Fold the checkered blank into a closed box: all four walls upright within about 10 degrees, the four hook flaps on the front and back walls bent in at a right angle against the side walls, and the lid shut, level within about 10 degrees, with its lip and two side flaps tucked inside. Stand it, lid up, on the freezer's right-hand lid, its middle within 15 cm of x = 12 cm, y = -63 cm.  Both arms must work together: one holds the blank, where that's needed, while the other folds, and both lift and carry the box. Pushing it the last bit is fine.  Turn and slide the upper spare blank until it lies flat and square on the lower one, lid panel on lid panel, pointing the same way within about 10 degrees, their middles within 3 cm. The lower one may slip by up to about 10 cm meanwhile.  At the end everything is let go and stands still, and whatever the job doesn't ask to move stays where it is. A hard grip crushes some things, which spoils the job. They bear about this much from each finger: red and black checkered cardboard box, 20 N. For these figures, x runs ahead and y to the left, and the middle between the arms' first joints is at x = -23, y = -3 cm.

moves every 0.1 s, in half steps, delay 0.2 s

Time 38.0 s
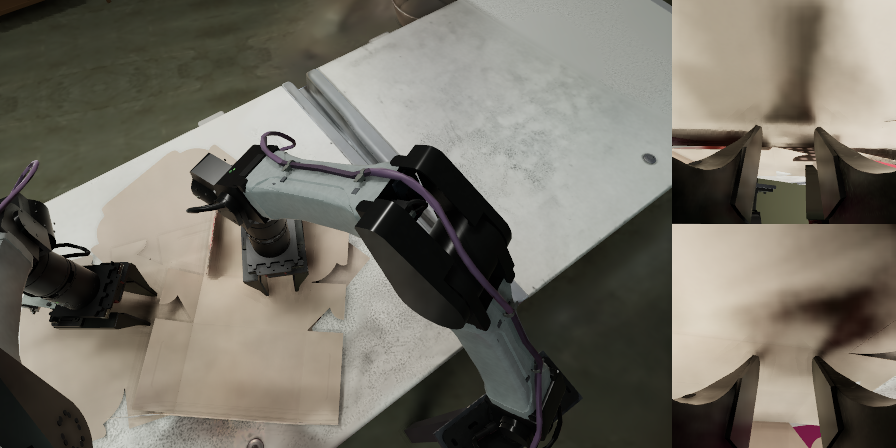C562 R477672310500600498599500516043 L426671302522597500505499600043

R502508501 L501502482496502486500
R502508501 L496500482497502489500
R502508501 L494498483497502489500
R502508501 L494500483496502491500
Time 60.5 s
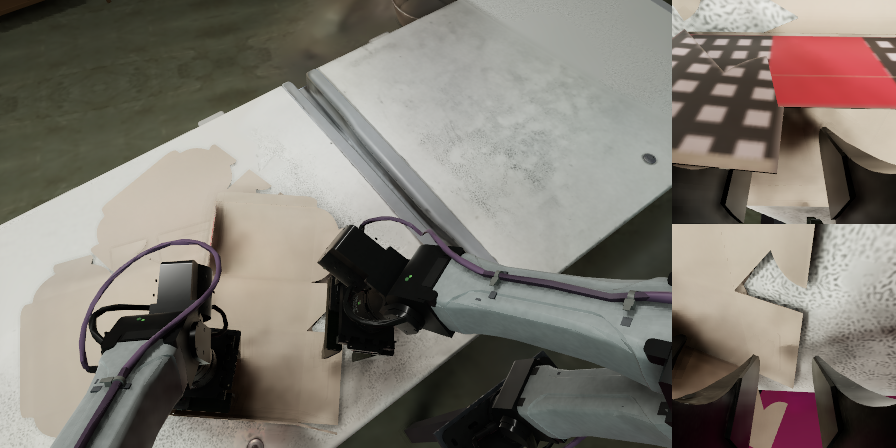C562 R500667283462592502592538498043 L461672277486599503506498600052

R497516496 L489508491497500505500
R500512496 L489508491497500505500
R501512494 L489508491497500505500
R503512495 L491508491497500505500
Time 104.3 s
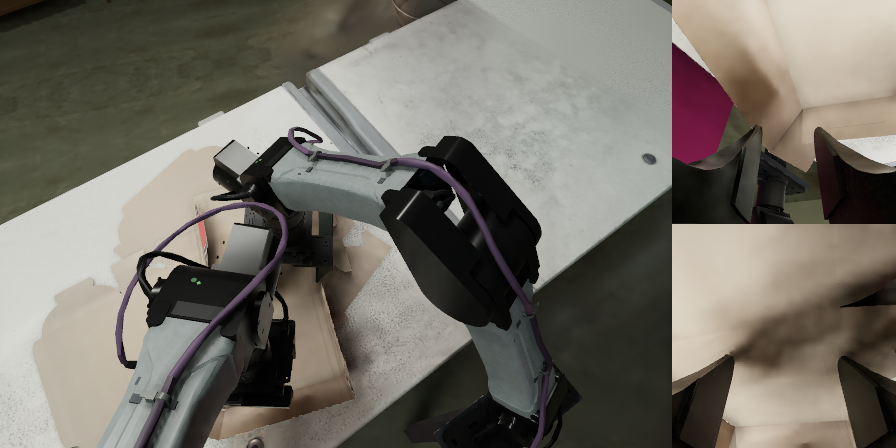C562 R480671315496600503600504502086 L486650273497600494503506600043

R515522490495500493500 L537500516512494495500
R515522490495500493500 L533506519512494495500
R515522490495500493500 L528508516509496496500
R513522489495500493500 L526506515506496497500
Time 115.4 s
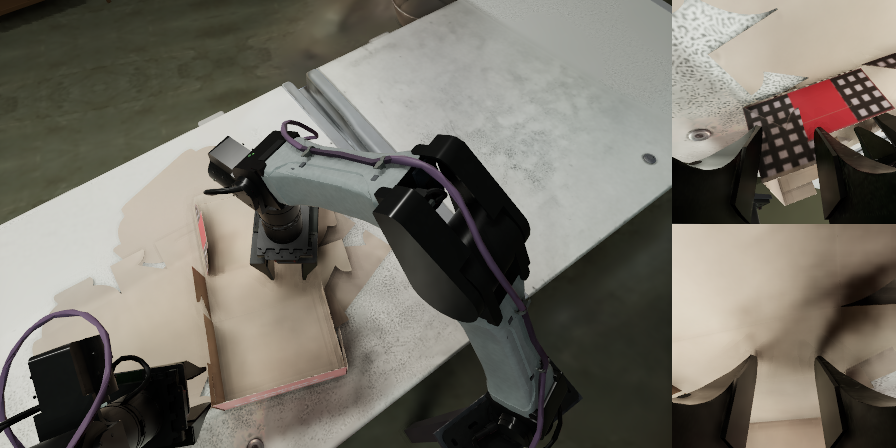C562 R479669317498600502600502502046 L453657273501593536483464592043

R572454519492474530500 L513482464453490501500
R553448525499466543500 L516476468452488503500
R530450519502468542500 L511474476461490504500
R516456516503472540500 L527488485465492510500
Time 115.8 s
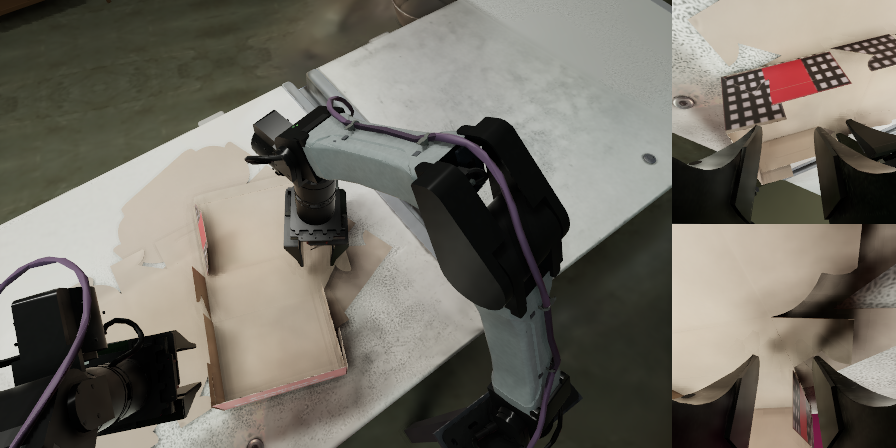C562 R493667321495600495600506507043 L454647277499596527481473595043

R502464513505474540500 L545510484459494516500
R503468506504476539500 L565518495457496520500
R498466503506482535500 L541516493464494519500
R499464511506484535500 L530514492467490523500
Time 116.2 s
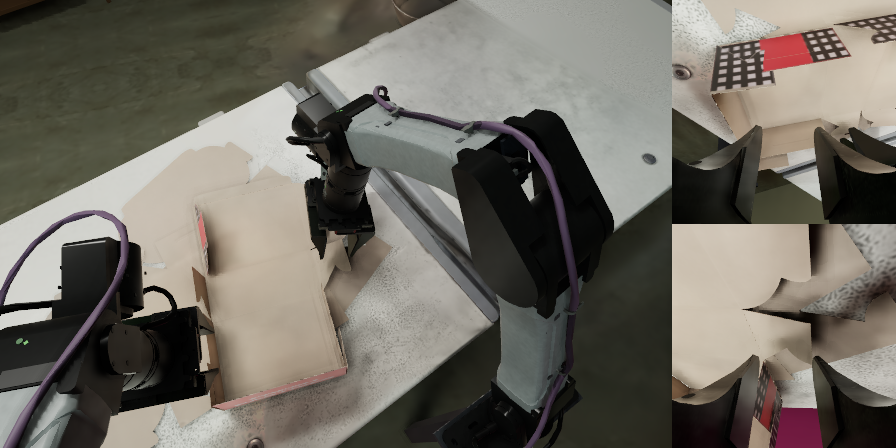C562 R500666323483598491597518516043 L462643281497599516482484597043

R500464512507484536500 L532516492466490524500
R503464511507482536500 L546518503463492525500
R500464509508486532500 L530518492469494522500
R489468508509490525500 L508540477474492518500
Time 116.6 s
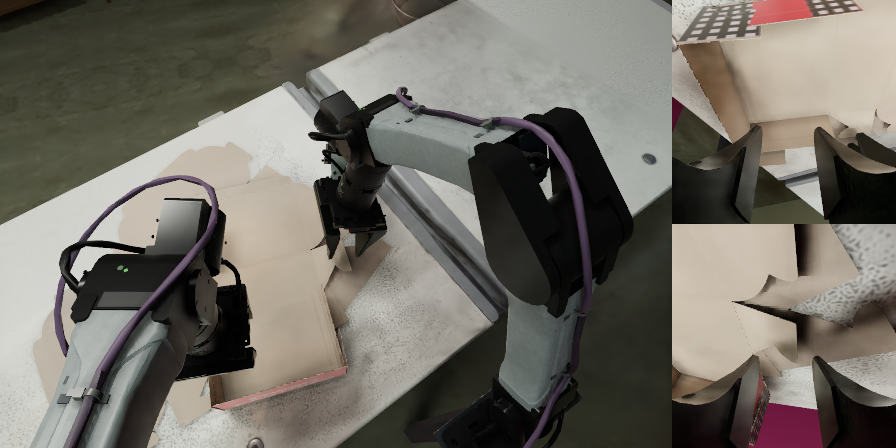C562 R503666323474596488594528521043 L473645287491599506483493598043

R481474505511492522500 L496560466480492516500
R479478504510494519500 L500582470481494514500
R481476505508494518500 L500578475483496514500
R481476505509494517500 L495576481489498512500
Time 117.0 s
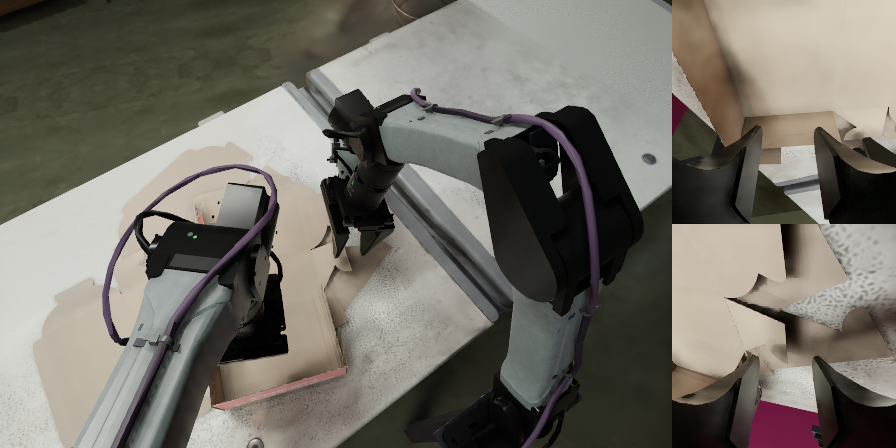C562 R504666324470594487592532523043 L480650288488599500482498598043

R481478505507496516500 L485568485493498512500
R482480504507496516500 L480568482491498511500
R483482502507496516500 L482566483491500511500
R484484500506496515500 L481560480491500511500
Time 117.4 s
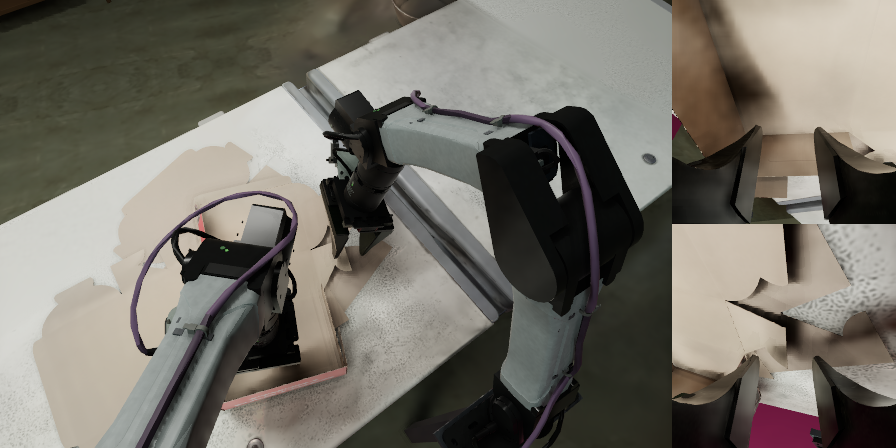C562 R504667324469594488591533524043 L482660287487599497481501598043

R483482502506496515500 L481548480491500511500
R482478504506496515500 L481542480491500511500
R483478502506496515500 L482538479491500511500
R484478500506496515500 L481538476489500512500
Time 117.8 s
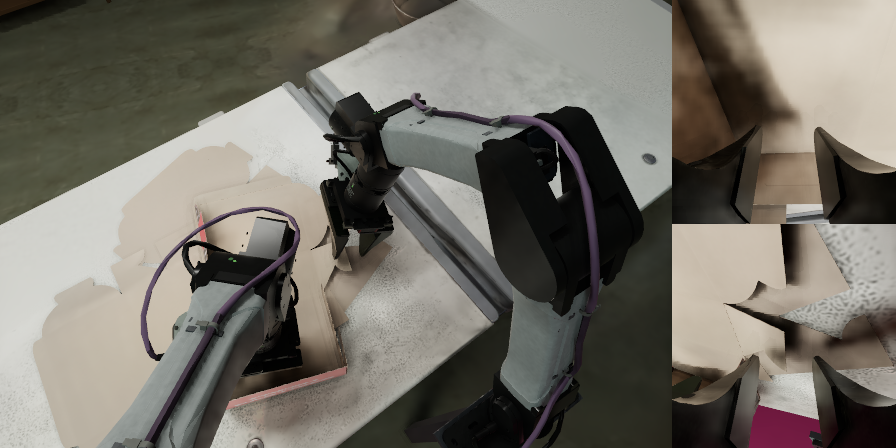C562 R504668324469594488591533524043 L482666288488599498480500598043

R484478500506496515500 L481538473487500511500
R486478501505496512500 L481540473487502511500
R488478505506498510500 L480536470487502511500
R491484504503498506500 L480530470487502511500
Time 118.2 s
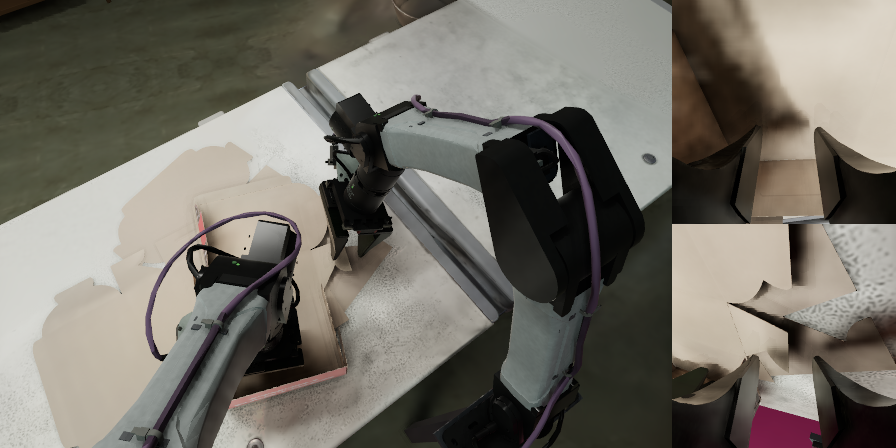C562 R503667324466593488590536525043 L482669288488599499480499598043

R496492503 L480524470489502512500
L480522470487502511500
L481522469486502513500
L482516474487502511500
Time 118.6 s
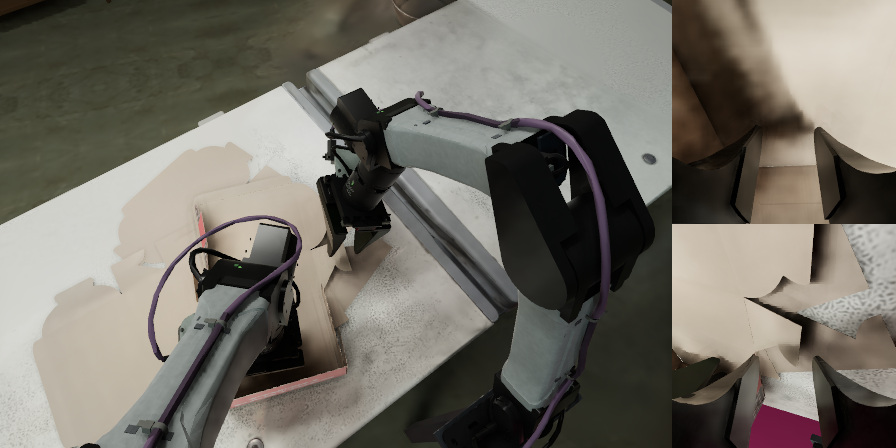C562 R502665324463592489588539527043 L482671288487599499480499598043

L486512476491502509500
L486512476489500508500
L486512476490500506500
L488510477490500506500
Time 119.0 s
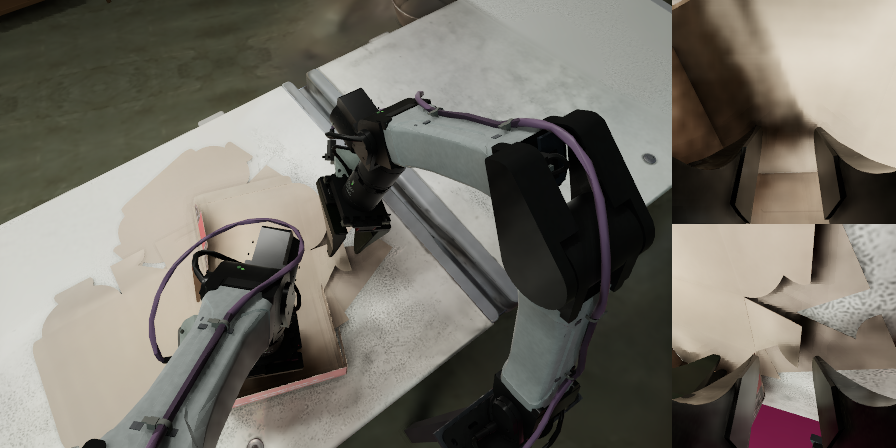C562 R502665324463592489588539527043 L482672288485599498481499598043

R499508502 L488510477490500506500
R499518502500500496500 L488510477490500506500
R499518502 L488510477490500506500
R495522502 L488510477490500506500
R491526500 L488510477490500506500
R488528498 L488510477490500506500
R484528496 L488510477490500506500
R485528494497502494500 L488510477490500506500
R484528496497504494500 L488510477491500504500
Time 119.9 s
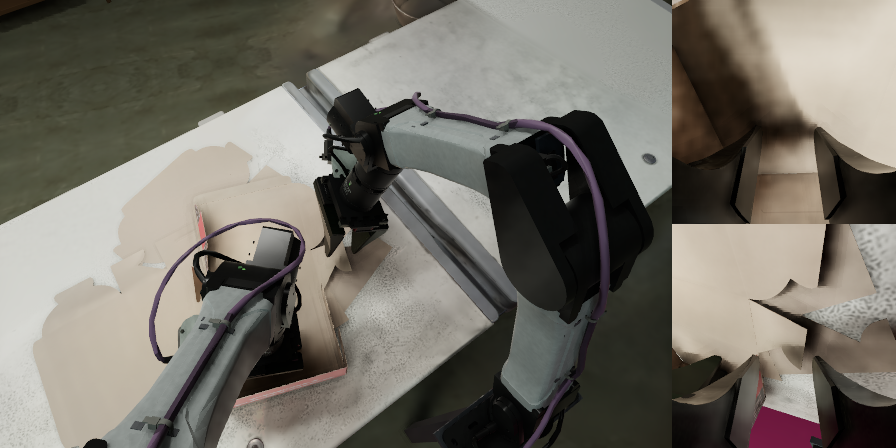C562 R500665324462592490587539529043 L481672287485599498481499598043

R488526498497504494500 L488510477491500504500
R493524501498506495500 L488510477491500504500
R498522503498506495500 L489510478489500503500
R498522503498506495500 L489510478491500504500
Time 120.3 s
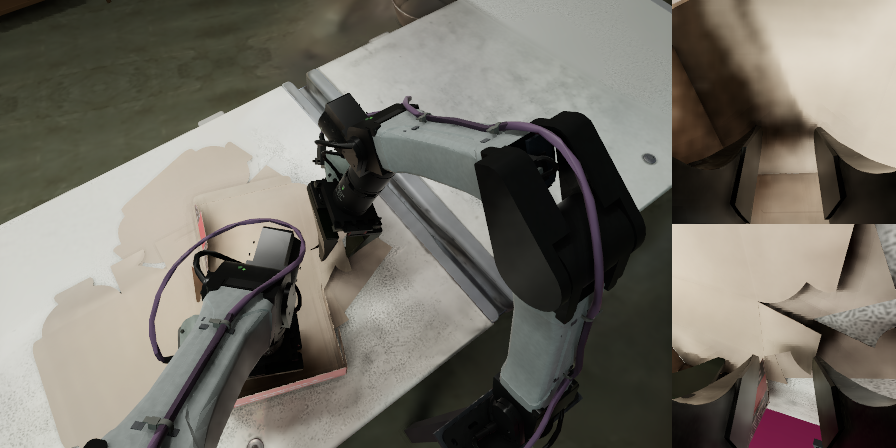C562 R498666323462592489587539529043 L481672287484599498481499598043

R501522503497504494500 L489510478491500504500
R501522503497504494500 L489510478491500504500
R502520501498504495500 L489510478491500504500
R501512503 L489510478489500503500
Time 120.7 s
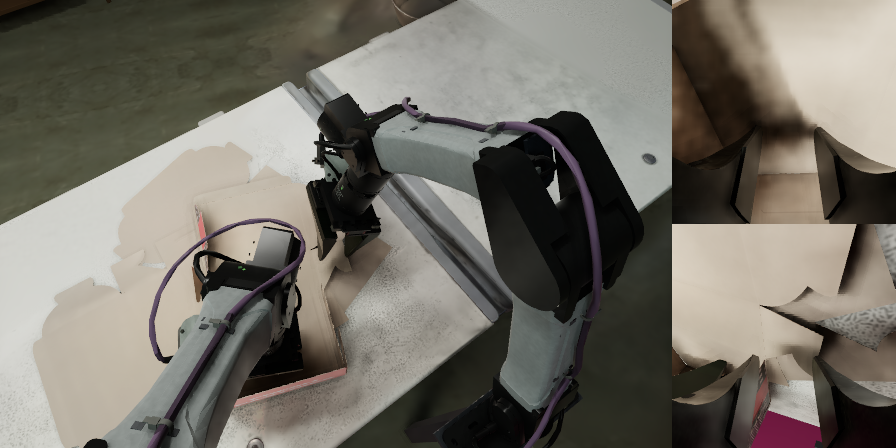C562 R498667323462592489588539528043 L481672287484599498481499598043

R499504502 L489510478489500503500
L489510478491500504500
L489510478491500504500
R502502497 L489510478491500504500
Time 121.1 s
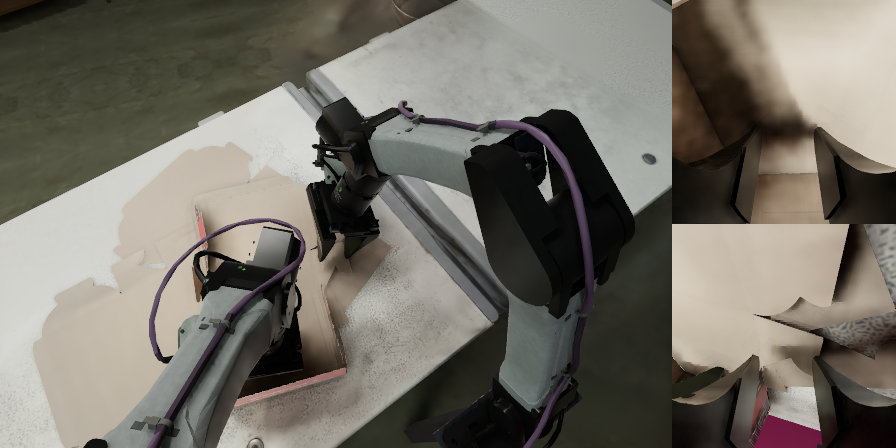C562 R498668323464593489589538527043 L481672287484599498481499598043

R502502497 L489510478491500504500
R502502497 L489510478489500503500
R502502497 L489510478489500503500
R502502497 L489510478491500504500
R502502497 L489510478491500504500
R502502497 L489510478491500504500
R502502497 L489510478489500503500
L489510478489500503500
L489510478491500504500
L490510476491500504500
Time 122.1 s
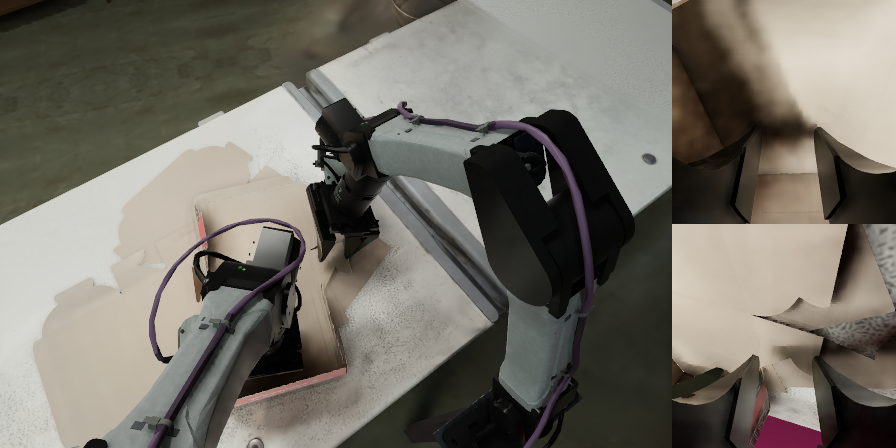C562 R498669323464593489589537527043 L481672287484599498481499598043

L489510478491500504500
R510496503 L489510478489500503500
R516494504 L489510478489500503500
R519492506 L489510478491500504500
R518492505 L489510478491500504500
R521494507 L489510478491500504500
R522496505 L489510478491500504500
R520496505 L489510478489500503500
R513498505 L489510478489500503500
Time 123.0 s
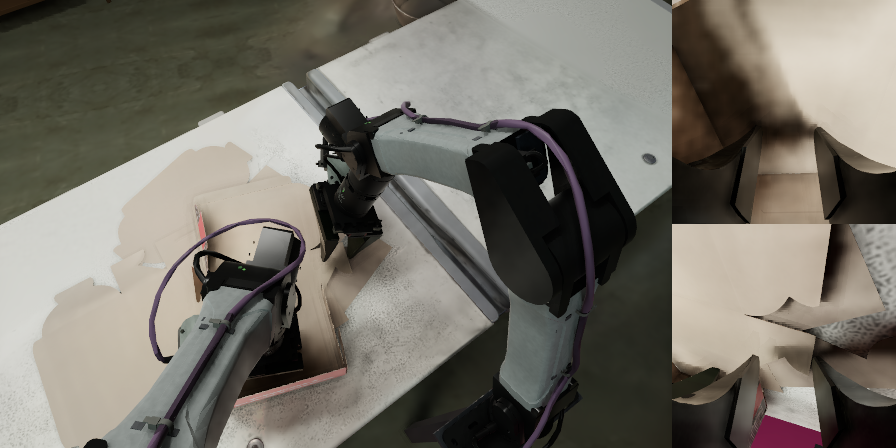C562 R500669324464593489589537526043 L481672287484599498481499598043

R507500504 L489510478491500504500
R504500505 L489510478491500504500
R504498505 L489510478491500504500
R503496506 L489510478489500503500
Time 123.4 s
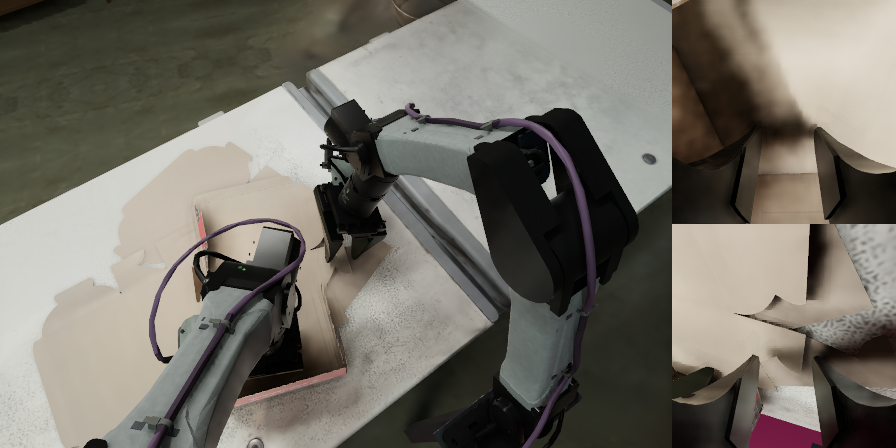C562 R501670323465593489589537526043 L481672287484599498481499598043

R503496506 L489510478489500503500
R503496506 L489510478491500504500
R504496505 L490510476491500504500
R503496506 L489510478491500504500
R503496504 L489510478489500503500
R501496503 L489510478491500504500
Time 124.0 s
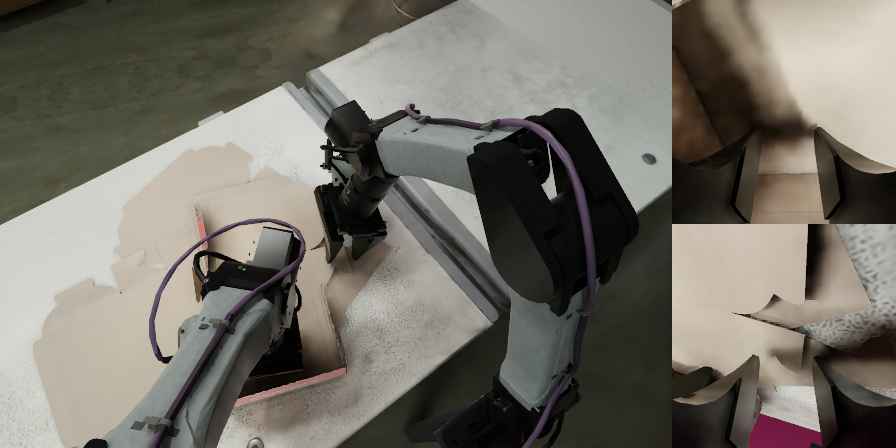C562 R501670323465593489589537527043 L481672287484599498481499598043

L489510478491500504500
L489510478491500504500
L489510478491500504500
L489510478489500503500
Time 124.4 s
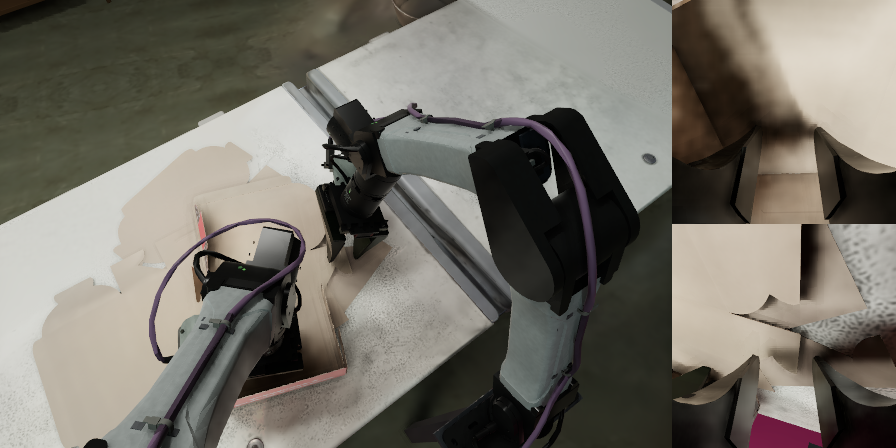C562 R502670324465593489589537527043 L481672287484599498481499598043

L489510478489500503500
L489510478491500504500
L490510476491500504500
L489510478491500504500
L489510478489500503500
L489510478489500503500
L489510478491500504500
L489510478491500504500
L489510478489500503500
R494496499 L489510478489500503500
R488496498 L489510478491500504500
R486496497 L492510477491500504500
R481496496 L491510479491500504500
R479496497 L489510478489500503500
R479496497 L489510478489500503500
R482496499 L489510478491500504500
R486496501 L489510478491500504500
R487496502 L489510478489500503500
R487496502 L489510478491500504500
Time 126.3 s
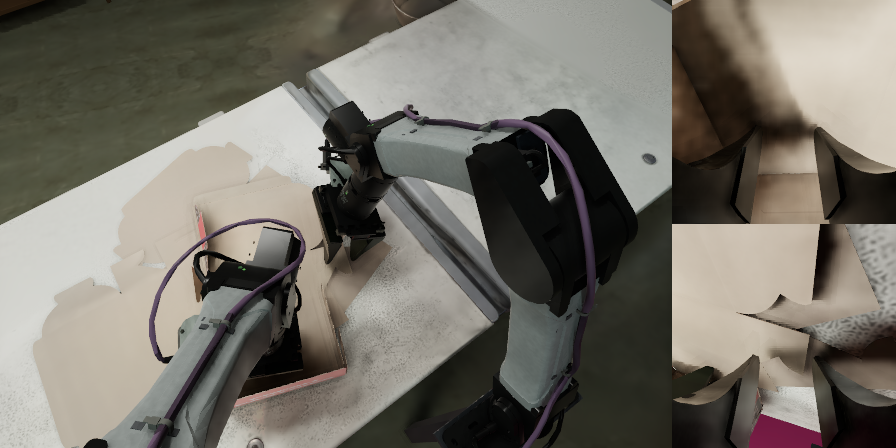C562 R500670323464593488589537527043 L481672287484599498481499598043

R489498503 L489510478491500504500
R493498505 L489510478491500504500
R493498508 L489510478489500503500
R495498509 L489510478489500503500
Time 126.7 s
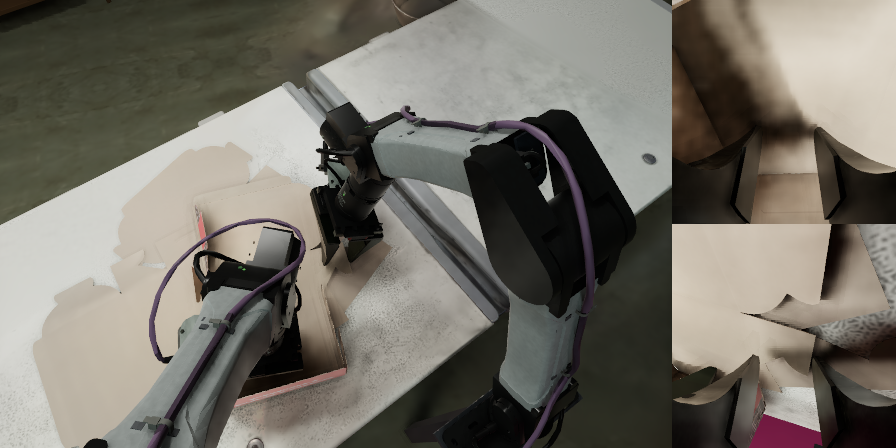C562 R500670322464593488589538527043 L481672287484599498481499598043

R496498507 L489510478489500503500
R498500503 L491510479489500503500
L492510477489500503500
L492510477489500503500
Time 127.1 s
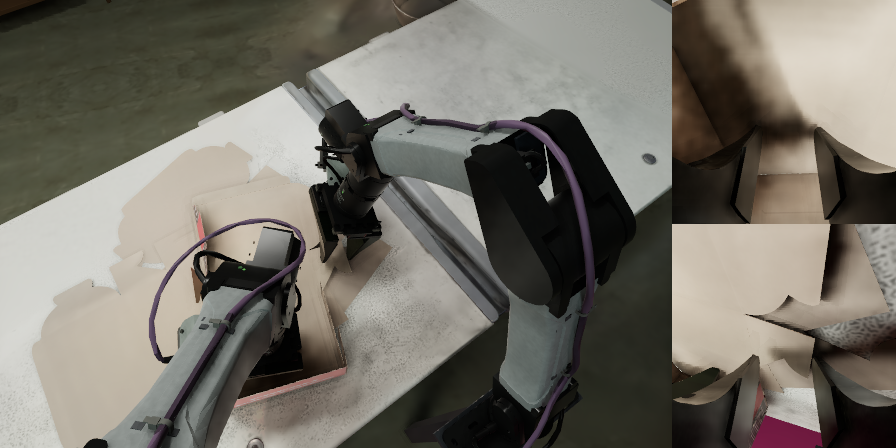C562 R499669323464593489589538527043 L481672287484599498481499598043

L492510477489500503500
R498500499 L489510478489500503500
R498496499 L489510478489500503500
R498488499 L489510478489500503500
R498482499 L492510477489500503500
R499476497 L492510477489500503500
R502472492 L492510477489500503500
R507468488 L492510477489500503500
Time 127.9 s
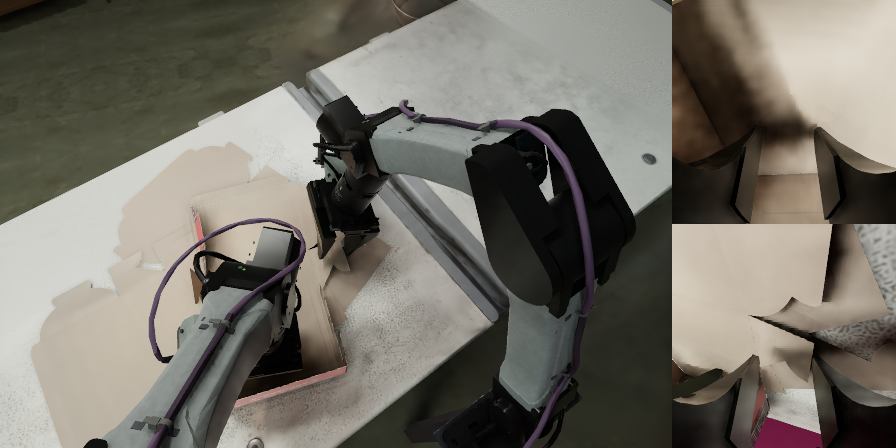C562 R498668325463592491588538527043 L481672288484599498481499598043

R508464486495500497500 L492510477489500503500
R518482487 L492510477489498503500
R527502488495500497500 L492510477489498503500
R527518485495500497500 L492510477489500503500
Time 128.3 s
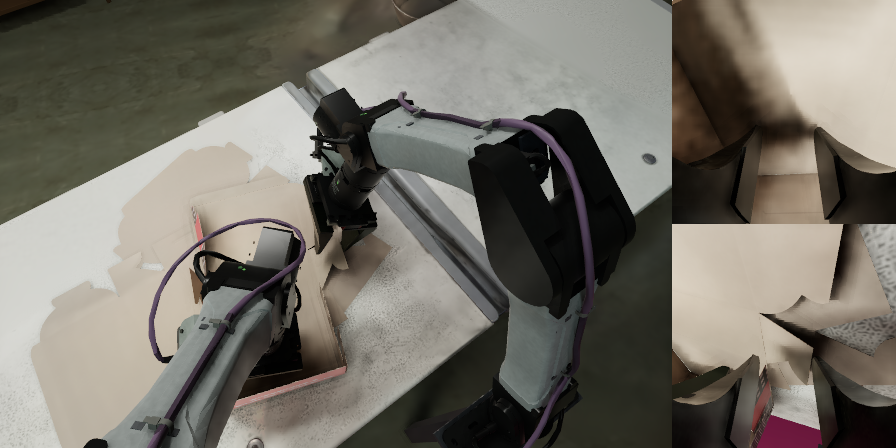C562 R497665326463592492588538528043 L481672288484599498481499598043

R521528482493498496500 L492510477489498503500
R512526482495498497500 L492510477489498503500
R503522483 L492510477489500503500
R497518480495498497500 L492510477489500503500
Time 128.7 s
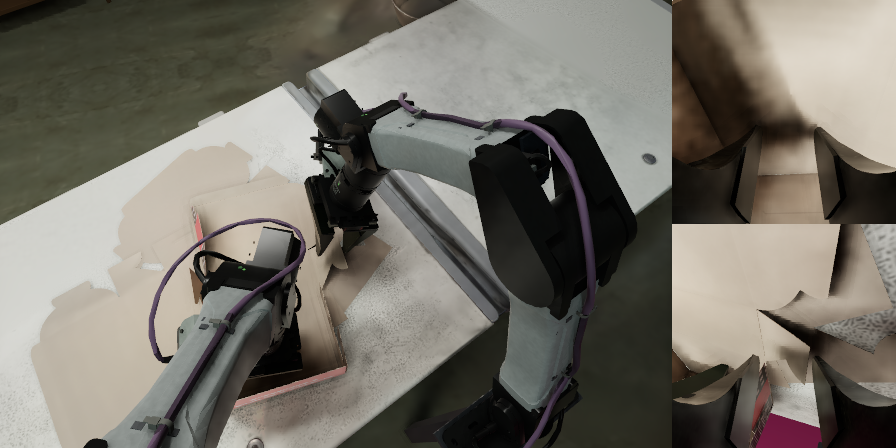C562 R497666325463593491588538527043 L481672288484599498481499598043

R497514477493500496500 L492510477489498503500
R495500476493500496500 L492510477489500503500
R493486480493500496500 L492510477489498503500
R489476482493500496500 L492510477489498503500
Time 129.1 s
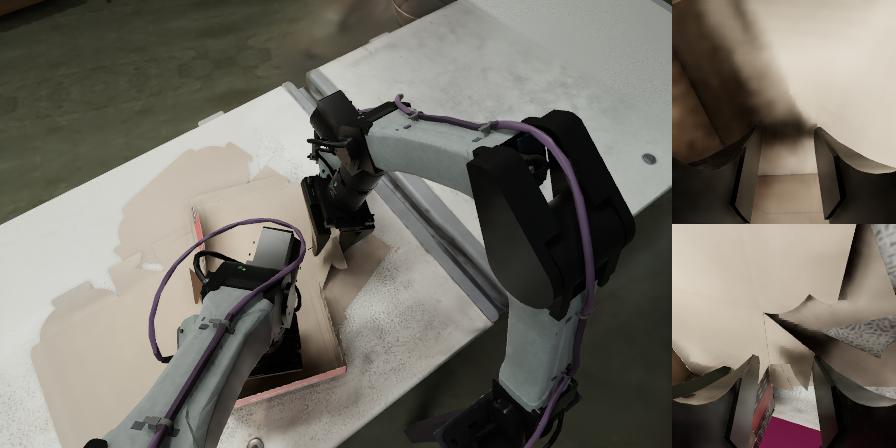C562 R495666324463592491588538528043 L481672287484599498481499598043

R486468483496502495500 L492510477490498501500
R489474478494502494500 L492510477489500503500
R494480474492502493500 L492510477489500503500
R501486478492502493500 L492510477490500501500
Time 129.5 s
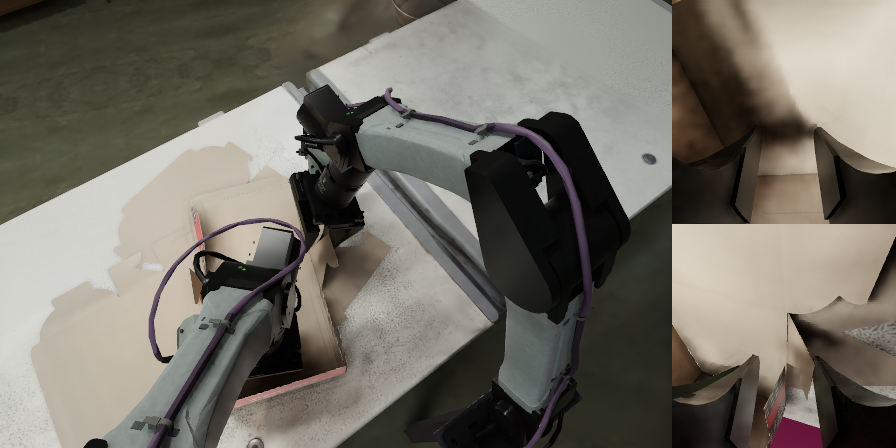C562 R491662324461592492587539529043 L481672287484599498481499598043

R505488482492502493500 L492510477489498503500
R511494485493502492500 L492510477490498501500
R515496485493502492500 L492510477490500501500
R515500485495502493500 L492510477489500503500
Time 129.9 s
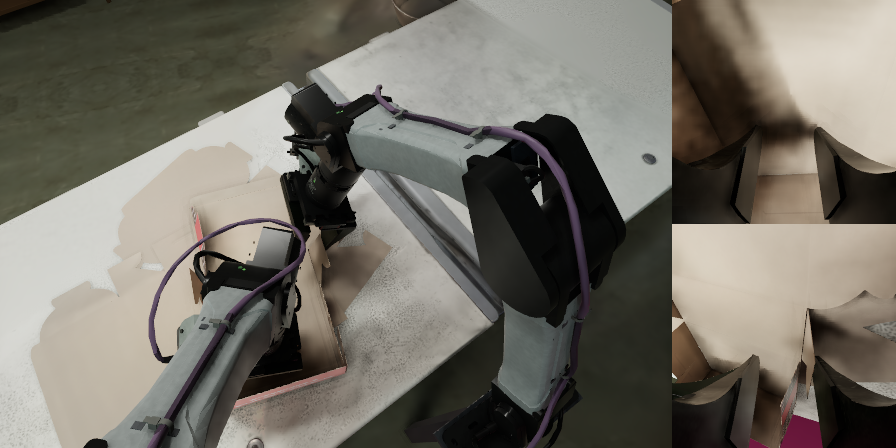C562 R488660323461592492587540529043 L481672287484599498481499598043

R518502485493500492500 L492510477490500501500
R517502486495500493500 L492510477490500501500
R517502486495500493500 L492510477489500503500
R516502488497500494500 L494510478490500501500
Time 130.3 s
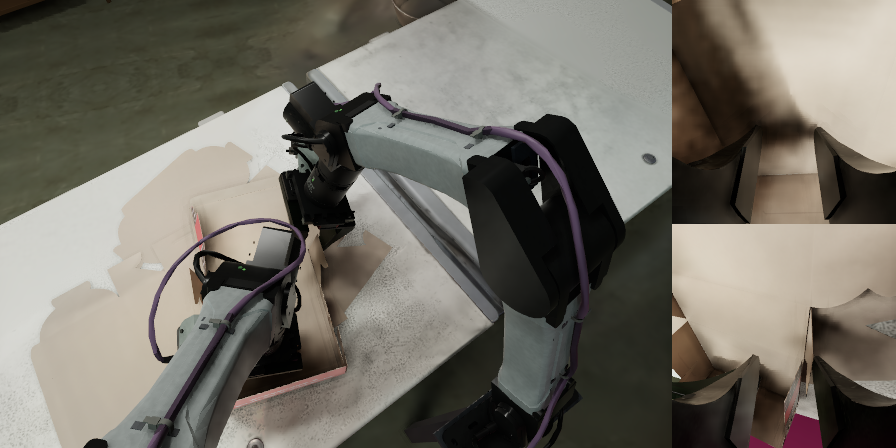C562 R488660323461592491588539528043 L481672287484599498481499598043

R514502492497500494500 L492510477490500501500
R510502494 L492510477489498503500
R506500497 L492510477489500503500
L492510477490500501500
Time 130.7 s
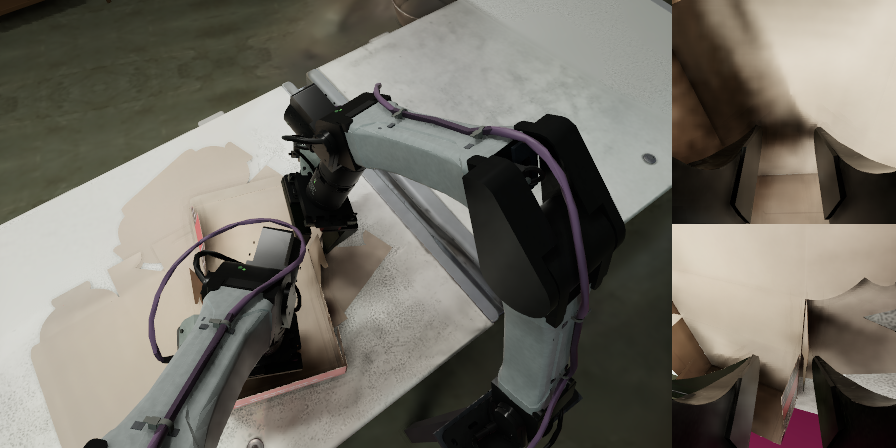C562 R489660321464593490589538527043 L481672287484599498481499598043

L492510477490500501500
L492510477489500503500
L492510477489500503500
R493498501501498503500 L492510477490500501500
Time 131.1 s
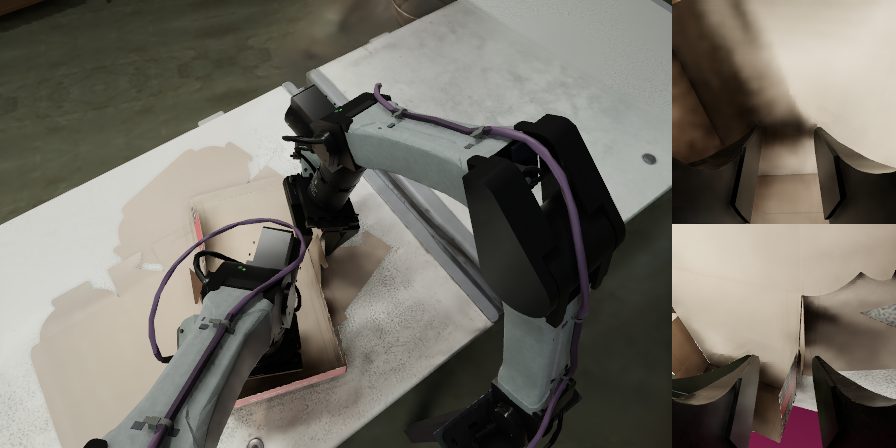C562 R490660321465593489589537527043 L481672287484599498481499598043

R487496499501496503500 L492510477490498501500
R484496500 L492510477489500503500
R481494501 L492510477489500503500
R481494501 L492510477490500501500
R484496500 L492510477490500501500
R483500497 L492510477489500503500
R485502498 L492510477490500501500
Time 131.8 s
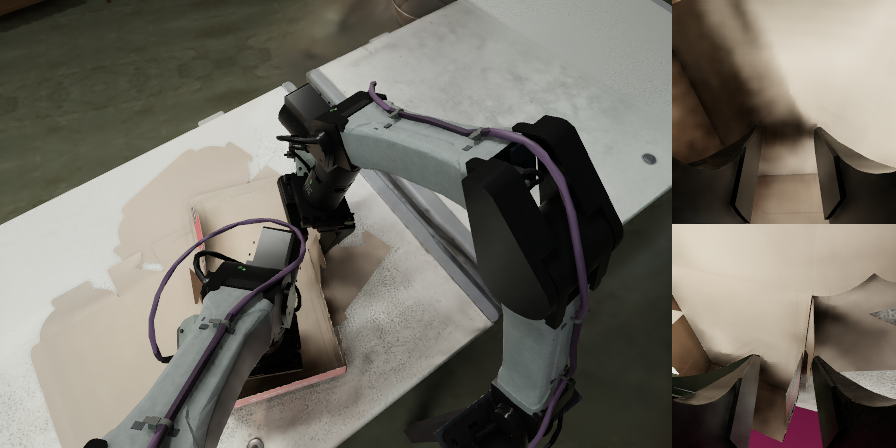C562 R488659321464593489588537529043 L481672287484599498481499598043

R487504499 L492510477490500501500
R490504501 L492510477489500503500
R492506502 L494510478489500503500
R492506502 L492510477490500501500
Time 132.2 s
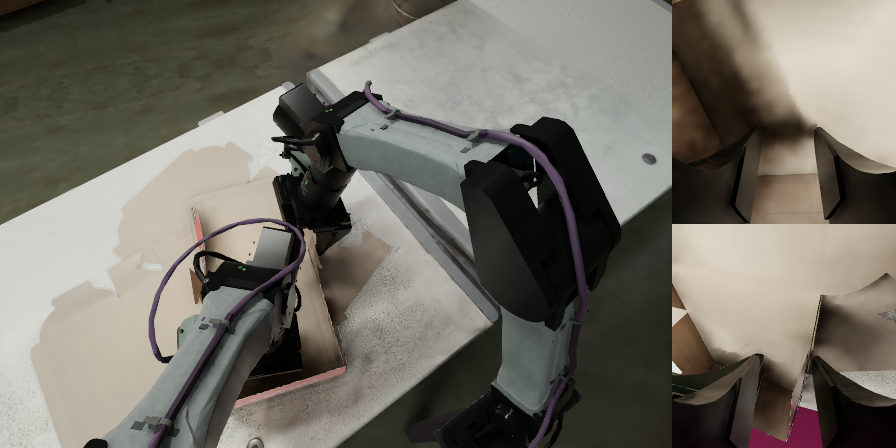C562 R487658320464593489588538530043 L481672287484599498481499598043

R492506502 L492510477490500501500
R494506503 L492510477489500503500
R496510500 L492510477490500501500
R498510499 L492510477490498501500
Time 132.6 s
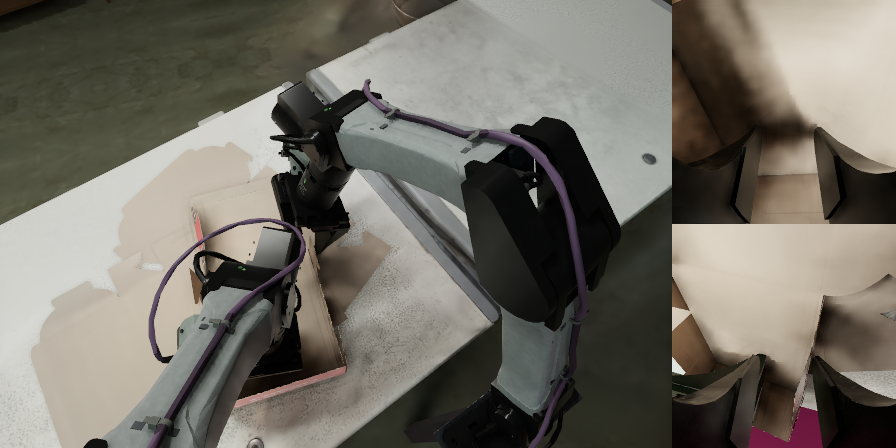C562 R486657320463593490588538529043 L481672287484599498481499598043

R499508497 L492510477489500503500
L494510478490500501500
L492510477490500501500
L492510477490500501500
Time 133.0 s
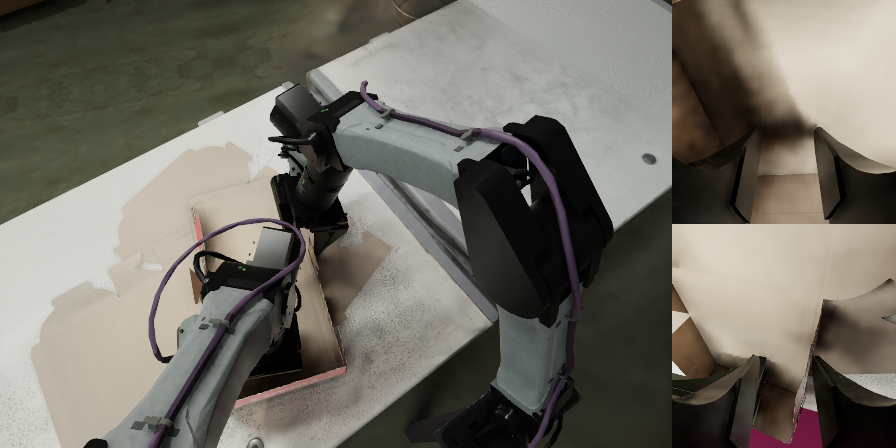C562 R486659320464593489588537528043 L481672287484599498481499598043

R508492502 L492510477490500501500
R516484504 L494510478490500501500
R522460538498498503500 L494510478490500501500
R524436568497498510500 L494510478490500501500
R521442594497498517500 L492510477490500501500
R523470586492496518500 L492510477490500501500
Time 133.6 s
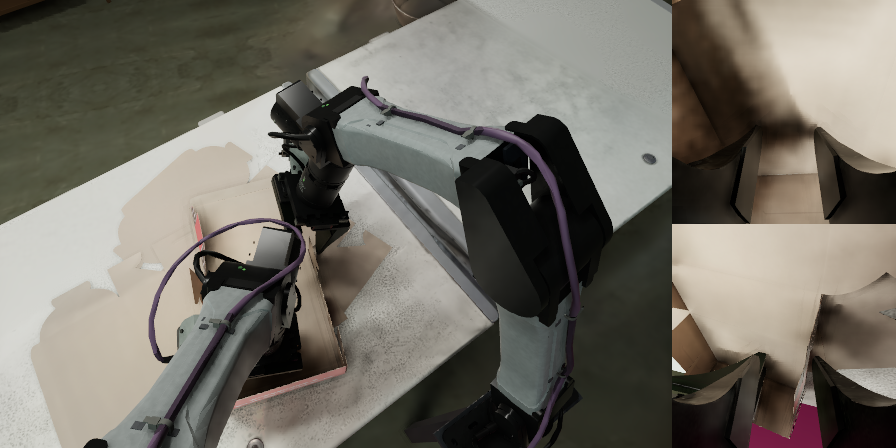C562 R486656323464593489588538528043 L481672287484599498481499598043

R522498567486492517500 L494510478490500501500
R513506539485490515500 L494510478489500503500
R506508542488490518500 L494510478490500501500
R499510550490490522500 L492510477490500501500
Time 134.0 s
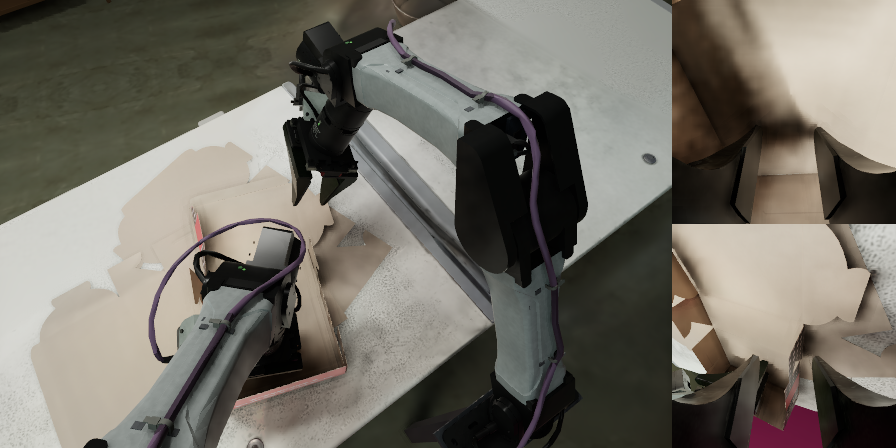C562 R488651340456589490586545526043 L481672287484599498481499598043

R498510554493492521500 L492510477490500501500
R500518557490494522500 L492510477490500501500
R501518551490494522500 L494510478490500501500
R499516550493494521500 L494510478490500501500
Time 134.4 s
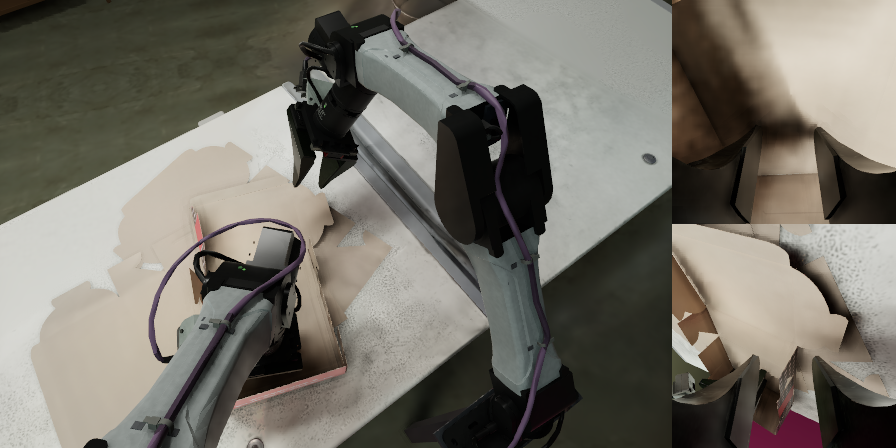C562 R487654350450585486581552525043 L481672287484599498481499598043

R503510527491494516500 L494510478490500501500
R504506518492496514500 L492510477490500501500
R502502517492496514500 L492510477490500501500
R503504520492496514500 L494510478490500501500
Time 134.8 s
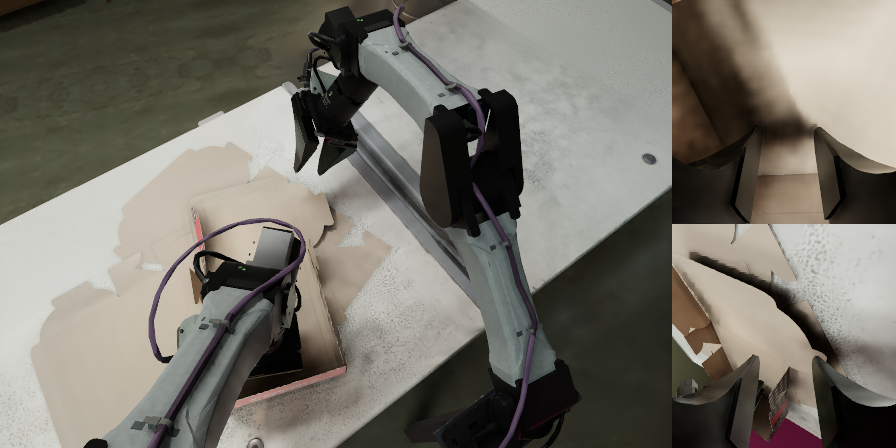C562 R487657359444581484577558525043 L481672287483599498481499598043

R507506520493496512500 L494510478490500501500
R509508512490496510500 L494510478490500501500
R510506506491498509500 L494510478490500501500
R509504505491498509500 L494510478489500503500
